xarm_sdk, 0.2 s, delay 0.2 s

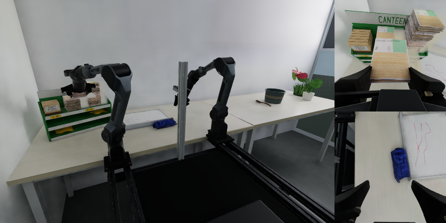R 238 -149 154, 3 45 -89, 100 -8 0, 99. L 303 447 274, 71 20 -68, 28 -96 1, 69. Camera -714 328 519, 86 -36 -36, -38 -93 1
right.set_servo_cartesian([238.4, -148.7, 153.9, -179.7, -26.5, 85.1])
right.set_gripper_position(844)
left.set_servo_cartesian([303.1, 447.3, 273.8, 178.9, -47.2, 17.2])
left.set_gripper_position(590)

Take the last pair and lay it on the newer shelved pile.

right.set_servo_cartesian([238.5, -148.6, 153.9, -179.8, -26.5, 85.1])
right.set_gripper_position(850)
left.set_servo_cartesian([305.8, 457.9, 277.6, 179.9, -47.9, 18.4])
left.set_gripper_position(501)
